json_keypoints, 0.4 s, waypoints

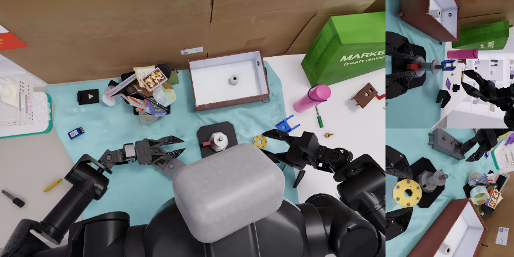R 217 -200 157, 40 65 -65, 81 -58 -8, 50. L 241 72 118, 9 -96 -25, -100 -9 0, 21. Camera 139 44 1116, 16 -2 -99, -12 -99 0
{"right": {"points": [169.0, -278.2, 234.9, 188.8, -180.0, 160.1, 245.6, -220.5, 154.8]}, "left": {"points": [230.5, 187.7, 148.0, 220.5, 70.0, 118.3, 261.6, 73.8, 118.2]}}

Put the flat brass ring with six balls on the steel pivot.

{"right": {"points": [206.0, -166.5, 235.0, 229.4, -86.1, 147.9, 255.0, -98.8, 147.8]}, "left": {"points": [230.4, 187.7, 148.0, 219.9, 70.0, 118.3, 262.2, 73.9, 118.1]}}
